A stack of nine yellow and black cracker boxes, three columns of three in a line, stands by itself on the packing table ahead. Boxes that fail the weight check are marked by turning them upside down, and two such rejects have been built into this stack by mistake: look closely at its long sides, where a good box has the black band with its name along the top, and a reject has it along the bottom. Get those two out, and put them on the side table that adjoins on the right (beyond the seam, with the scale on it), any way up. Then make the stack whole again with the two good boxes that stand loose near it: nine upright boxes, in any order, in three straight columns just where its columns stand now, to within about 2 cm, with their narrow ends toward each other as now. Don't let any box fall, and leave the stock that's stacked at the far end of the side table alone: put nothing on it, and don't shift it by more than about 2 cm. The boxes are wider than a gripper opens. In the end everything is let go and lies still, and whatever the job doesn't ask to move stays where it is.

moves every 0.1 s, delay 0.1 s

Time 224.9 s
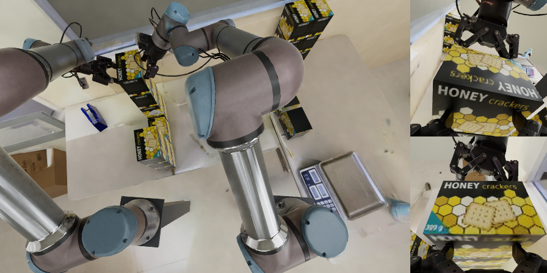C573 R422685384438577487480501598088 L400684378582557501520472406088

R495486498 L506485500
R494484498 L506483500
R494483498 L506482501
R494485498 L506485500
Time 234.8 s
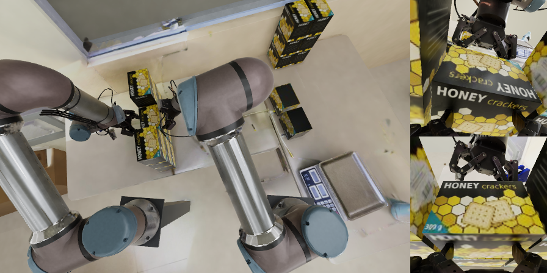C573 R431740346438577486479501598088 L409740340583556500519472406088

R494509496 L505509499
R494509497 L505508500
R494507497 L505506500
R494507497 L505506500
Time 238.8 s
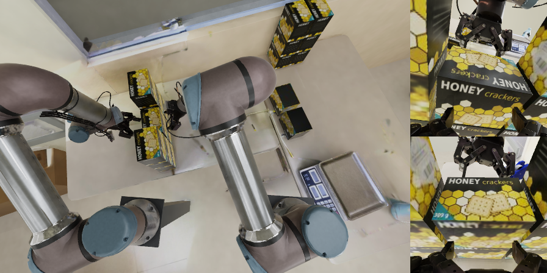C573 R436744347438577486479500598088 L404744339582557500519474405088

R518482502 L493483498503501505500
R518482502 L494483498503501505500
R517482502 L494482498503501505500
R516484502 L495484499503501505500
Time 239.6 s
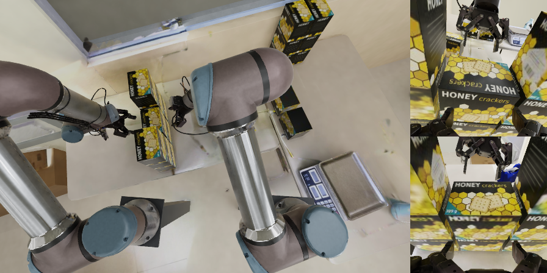C573 R444736348437577487480500598088 L401736338577564502519481404088

R517482501 L498482499503501506500
R517482501 L498482499504501506500
R514485501 L499485500503501505500
R514485501 L500485500503501505500
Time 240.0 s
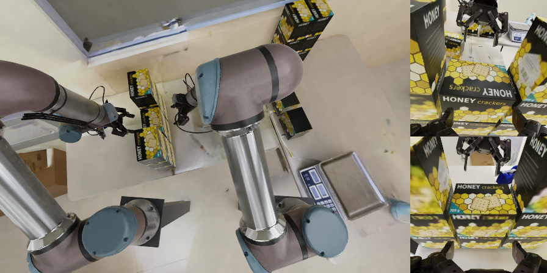C573 R448732348437576487480500598088 L401731338574567503519484403088

R514484501 L501484500503501505500
R515483502 L501483500503501505500
R516482502 L502482500503501505500
R516482502 L502482500503501505500
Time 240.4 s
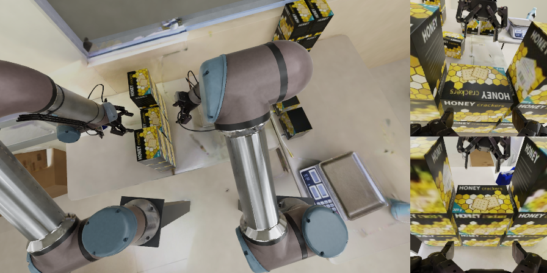C573 R451728349437576487480500598088 L401728338571570504518488402088

R513486501 L502486500502501504500
R513486501 L503486501502501505500
R513486501500501501500 L504486501502501505500
R515484501 L505485501503501505500
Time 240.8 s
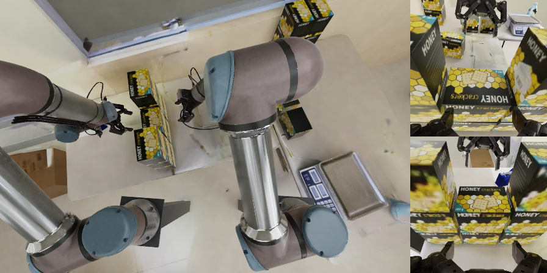C573 R455724349437576487480500598088 L401724339568573505518490402088

R516483502 L506483501503501506500
R515485501 L506485501503501505500
R515485501 L508484502503501505500
R516485501 L509485502502500505500
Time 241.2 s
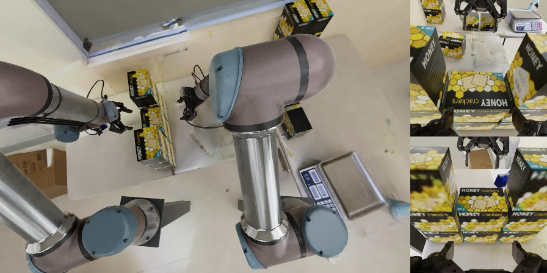C573 R458720350436576488481500598088 L402720339565576506517494402088

R517484502 L511484502502500506500
R517483502 L512484503502500506500
R515486501 L510486502502500505500
R515487501500501500500 L512487503502501505500
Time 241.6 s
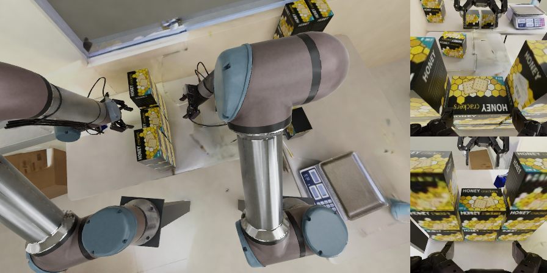C573 R462716350436576488481499598088 L405716340561579508517496402088

R516487501 L514487503502501505500
R517487502 L516487503502501506500
R518487502 L517487503502501506500
R518488502 L519488503502500506500
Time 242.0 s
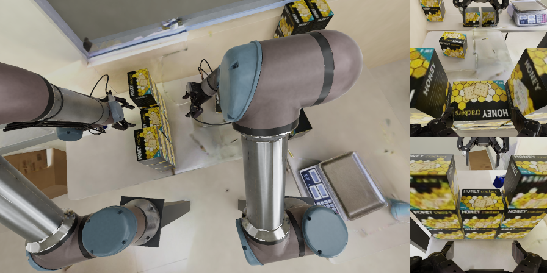C573 R465713351436576488481499598088 L408713341558581509516499401088

R518489502 L520489504502500505500
R519490502500501500500 L521490504502500505500
R519491501 L522490504502500505500
R515493501 L518493503501501504500
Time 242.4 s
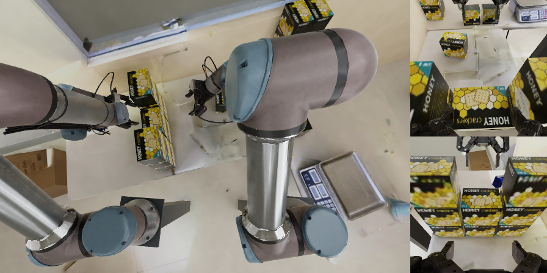C573 R470710352436576489482499598088 L412710342554584510516501401088

R515495501 L518494503501501503500
R515496501 L519496503501501503500
R516497501 L520496503501500503500
R517497502 L522496504501500504500
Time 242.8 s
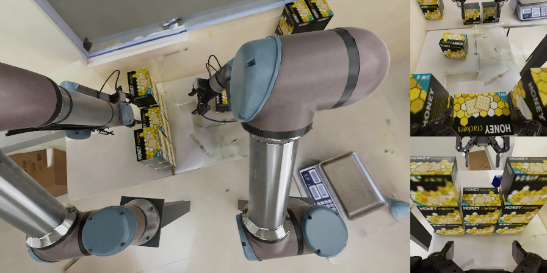C573 R473708352436576489482499598088 L417708343551585510515503401088

R517497502500501500500 L522496504501500504500
R517498502 L523498504500500504500
R517499502 L523499505500500503500
R517500502 L524500505500500503500
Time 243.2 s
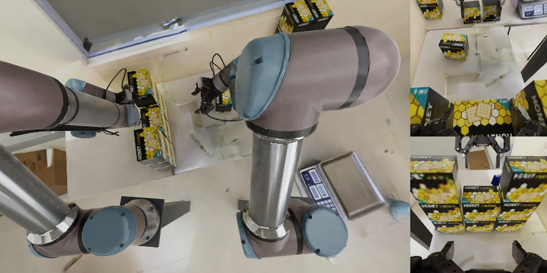C573 R477708353436576490483499599088 L422708344549587511515504401088

R517501503 L524500505
R517501503 L524501505500501503500
R515501502 L521501505
R514502503500501500500 L521502505
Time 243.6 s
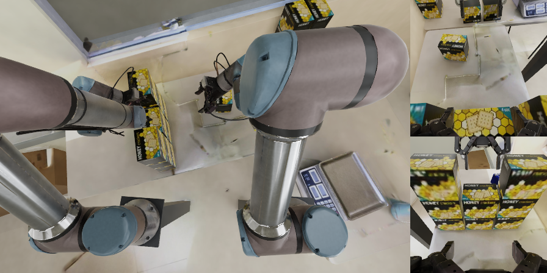C573 R481708353436576490483499599088 L428708345547588511515504401088

R514504503 L521503506501501502500
R515505504 L522504506
R515505504 L523506506500500502500
R516506504 L523506506
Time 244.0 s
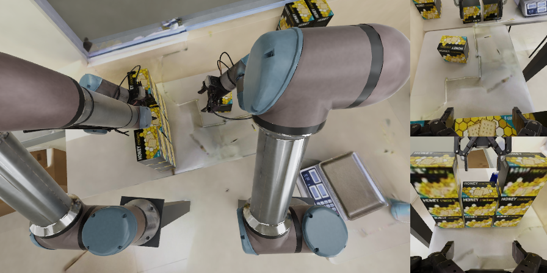C573 R484708355436576491484498599088 L433708347545589511514505401088

R515507503 L521506505500500502500
R515508504499501500500 L521507506
R514509505 L521507508
R514509506 L521508508500501501500
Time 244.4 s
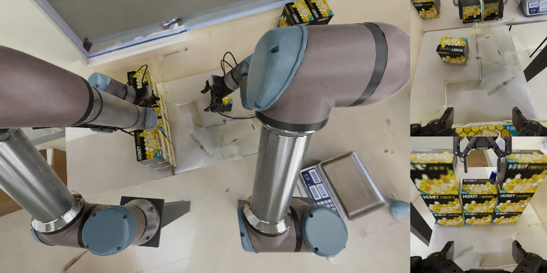C573 R488709356436576491484499599088 L438709348544589511514506401088

R515510506 L521509509
R515510507500501500500 L521509509500501501500
R515510507 L521510509
R513509506 L519509508
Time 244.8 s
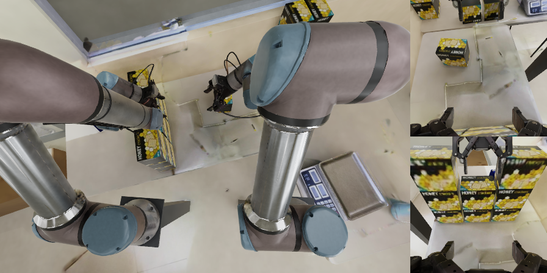C573 R491711357436576491485499599088 L443711351543589511513506401088

R513510506 L519509508500500501500
R513511507 L518510509
R514512507500501500500 L519511509
R514512508 L519512510500501501500
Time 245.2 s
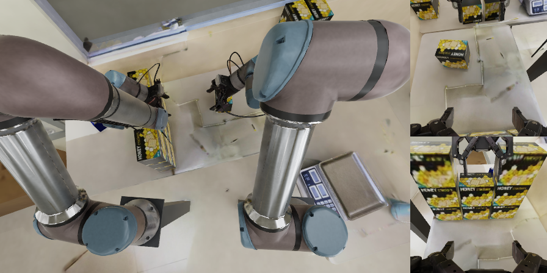C573 R494713359436576492485499599088 L448713353543590511512506401088

R514512508 L519512510
R514512509 L519512510
R514513509500501500500 L520512510
R513512508 L518511509
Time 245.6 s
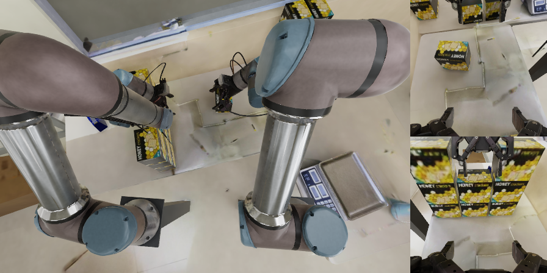C573 R497715361436576492486498599088 L452715355542590511512506401088

R513512508 L517512510
R513513508 L517512510501501500500
R513513509499501500500 L517513511
R513514509 L517513511
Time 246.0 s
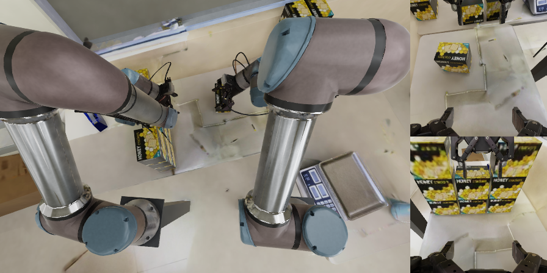C573 R500718363436576493487498599088 L457718358542590511511506401088

R513514510 L517514511
R513515510 L518514511
R513515510500501500500 L518514511
R513514510 L517514511499501499500
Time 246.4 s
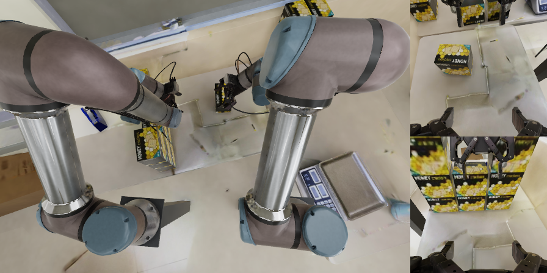C573 R503721365436576493487499599088 L461721361542590511511507401088

R513515510 L517514512
R513515511500501500500 L516514512
R513515511 L516515512
R513515511 L516515512
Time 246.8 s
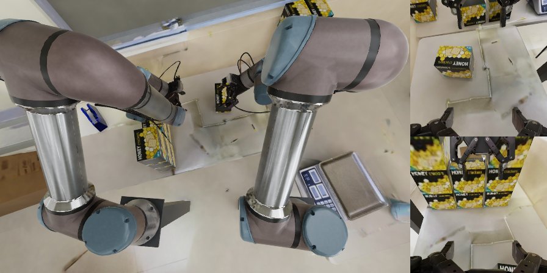C573 R506724368435576493488499599088 L465724364543590511510507401088

R513516511499501500500 L516515512499501499500
R513516511 L516515512
R513516511 L516515512
R513516511499501500500 L516516511
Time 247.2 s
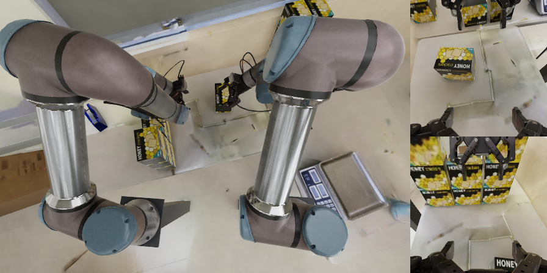C573 R509727371435576494489499599088 L468727367543590510509507401088

R511513508 L513513509
R511513508 L513513509500501499500
R511514509500501500500 L513513510
R512515510 L514514511
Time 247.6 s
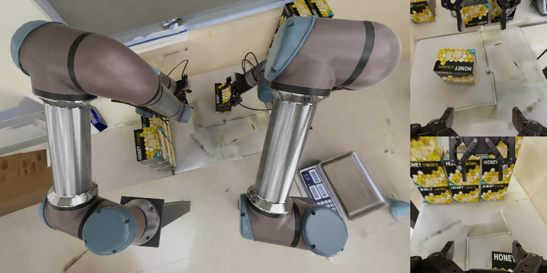C573 R512730373435576494489499599088 L472730370544589509509506401088

R512516511 L514515512499501499500
R512516512500501499500 L515516512
R513516512 L515516512499501499500
R513516511499502500500 L515517512
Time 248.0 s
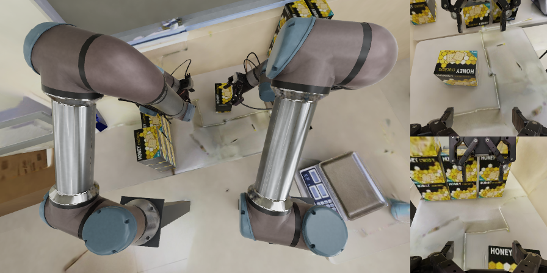C573 R514733376436576494490499600088 L475733373545589509508506401088

R513516511 L515516512499501499500
R510513508 L511513509
R510513509 L511513509
R510514509 L511513509499501499500
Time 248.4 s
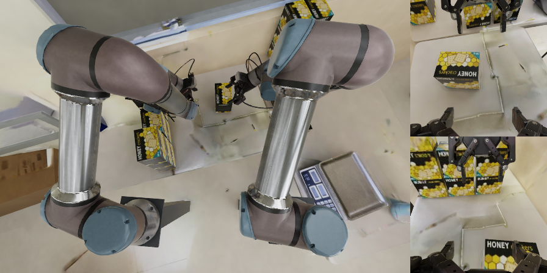C573 R517737378436576495491499600088 L479737376545589509507506400088

R510515510 L512515511
R511516511 L513516512
R512516512500501500500 L513516512499501499500
R512516512 L514517512
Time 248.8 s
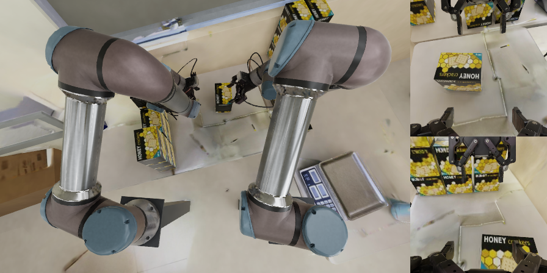C573 R519740381436576495492500600088 L481740379546589508507506400088

R512517512 L514517512499501498500
R512517512 L514517513
R510514509 L511514510
R510514509499501500500 L511514510
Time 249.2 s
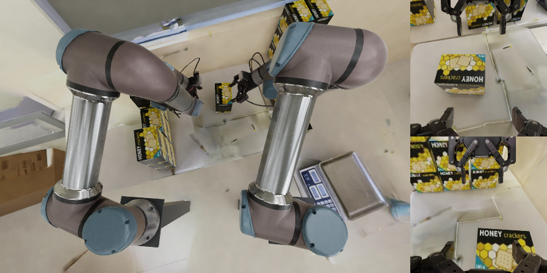C573 R522743384436576496492499600088 L485743382547588507506505400088

R511514510 L511514510499501499500
R511515511 L512515511
R512516511 L512516512
R512517512500501500500 L513517512499501499500
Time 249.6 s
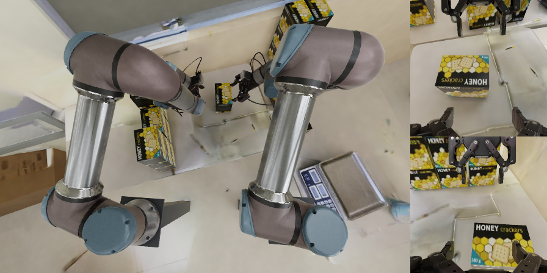C573 R524746387436576496493500600088 L487746385548588507505505400088

R512518512 L513517512
R512517512500502500500 L513517512499501498500
R512517511 L512516512
R510514509 L510514510
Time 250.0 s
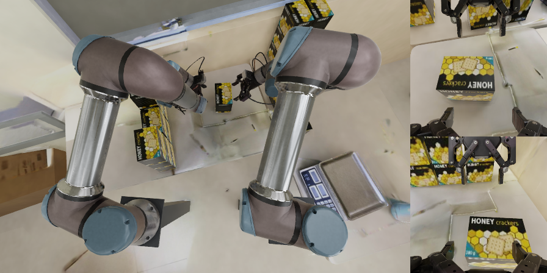C573 R527750390436576497494499600088 L490750388548587506504505400088

R510513508 L509513509499501499500
R509513508 L508512508
R508512507 L508512507499501499500
R508512507 L508511507
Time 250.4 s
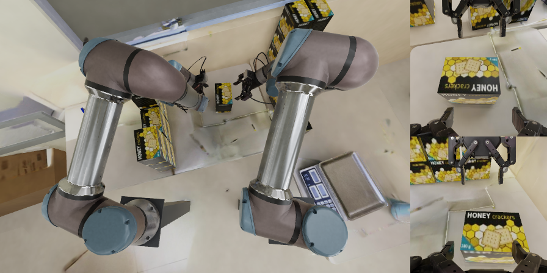C573 R529752392436576497495499600088 L493753391549587505504504400088

R507511506 L507511506499501498500
R507510506499501500500 L506510506
R506509505 L506509505
R505509505 L505509505
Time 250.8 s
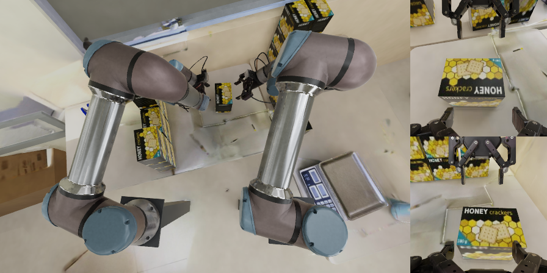C573 R531755394436576497495500600088 L495755393550586505503504400088

R505508504 L504508504
R505508503 L504507503
R504507503 L503507503
R504506502 L503506502499501499500
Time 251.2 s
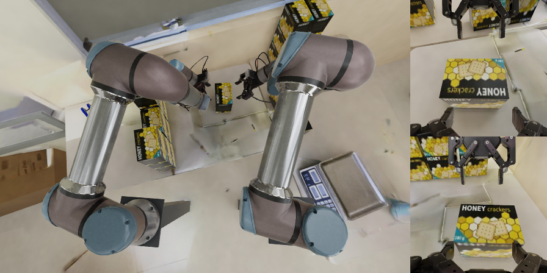C573 R532756395436577497496500600088 L496756394551586505503504400088

R503506502 L503506502
R503506502 L503506502
R503505502 L502505501
R503505501 L501505501
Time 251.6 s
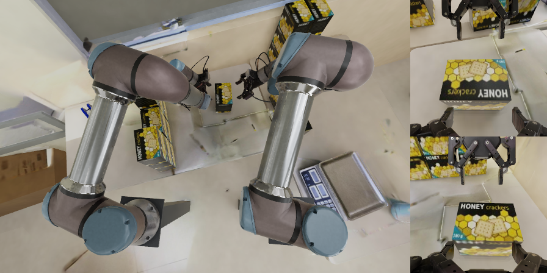C573 R533757396436577497496500600088 L497757395552586504502503400088

R503505501 L501505501
R503505501 L501505501
R503505501 L501505501
R503505501 L502505501
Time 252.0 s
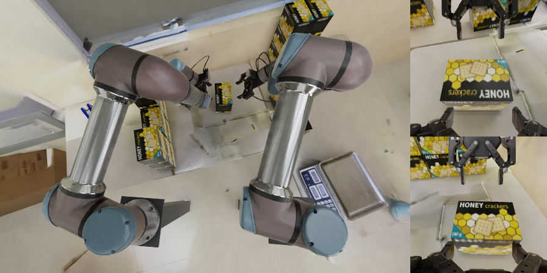C573 R533758397436577497496500600088 L497758396552585504502503400088

R503505501 L502505501
R502505501 L502505501
R502505501 L502505501
R502505501 L502505501
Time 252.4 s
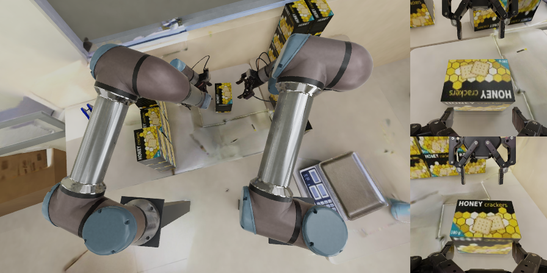C573 R534758397436577497496500600088 L497758396552585504502503400088

R502504500 L501504500
R502503500 L501503499
R501503499 L500503499
R501503499 L500503498
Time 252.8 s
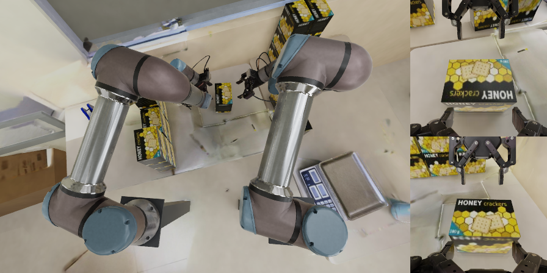C573 R534759398436577497496500600088 L498759397552585504502503400088

R501503499 L500502498
R501502499 L500502499
hold
hold
hold
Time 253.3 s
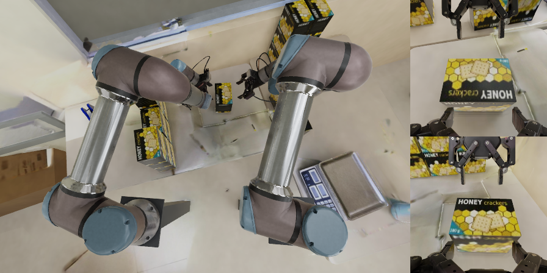C573 R534759398436576497496500600088 L498760397552586503502503400088

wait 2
R498506500 L500505501
R497511501 L500511501
R496517502 L501517502
R495521502 L501520502
R494523502 L501522503
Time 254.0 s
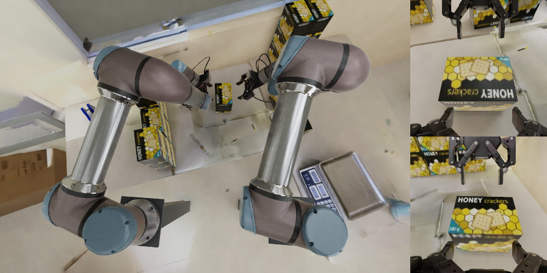C573 R534762398436576497496500600088 L498762397552586503502502400088

R494523502500501500500 L501523503
R494524502 L501524503
R495519502 L501520502
R494519502 L502519502
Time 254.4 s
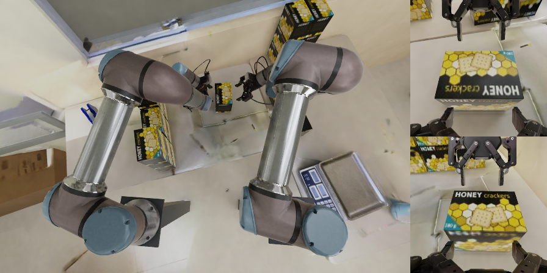C573 R533767398436577497496500600088 L498767397552586503502502400088

R493519502 L503519502500501499500
R492521502 L504521502
R492522502 L504522502
R492521502 L504521502
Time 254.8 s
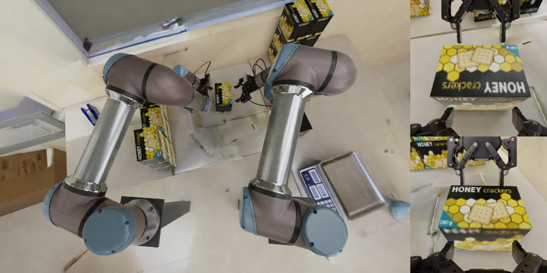C573 R532772398436577497497501600088 L499772398552585503502502400088

R491519502 L505519502
R489517502 L507517502
R491512501 L506513501
R492508501 L505509501
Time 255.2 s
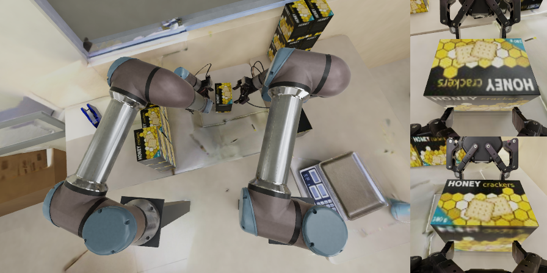C573 R530777399436577497497501600088 L500777398552585503501502400088

R494505501 L504506500
R493503501 L505503500
R492501500 L507502500
R490500500 L508501501
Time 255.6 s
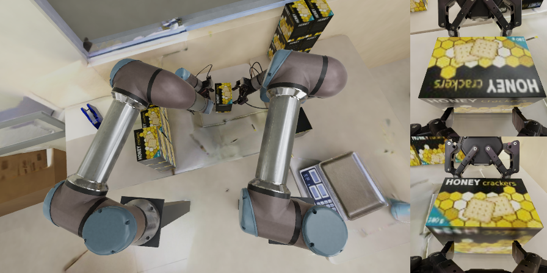C573 R529779399436577497497501600088 L501779398553585503501502400088

R490500500 L509500501
R490500500 L508500501
R491500500 L508500501
R492499499 L507499500
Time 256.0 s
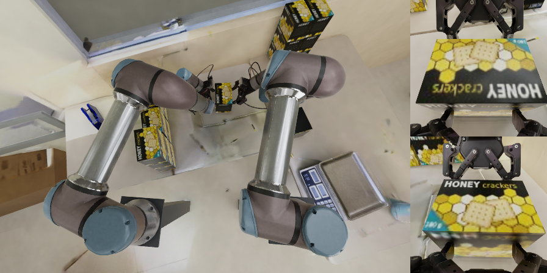C573 R527779399436577498497500600088 L503779398552585503502502400088

R493498499 L506498500
R493495499 L505494500
R493492499 L505491499
R493488498 L505487499
R494484499 L506483499
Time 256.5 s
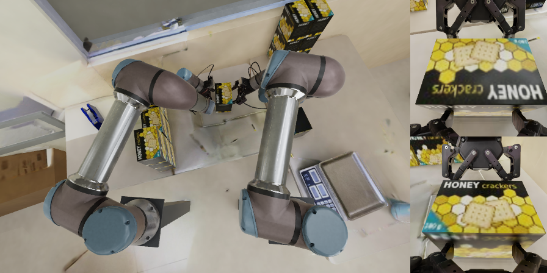C573 R527778399436577498497500600088 L503779398552585503502502400088

R494482499 L506480500
R494480499 L506478501
R494484499 L506482501
R494488499 L506486501
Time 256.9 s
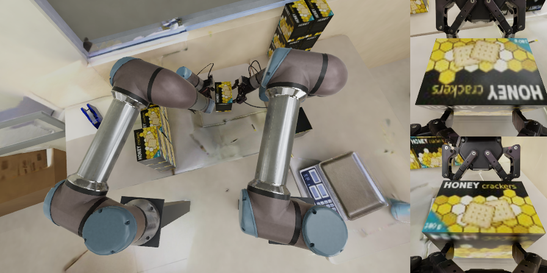C573 R527775399436577498497500600088 L503775398552585503502502400088

R494492499 L506490501
R494495499 L506492500
R494497499 L506494500
R494497499 L506494500
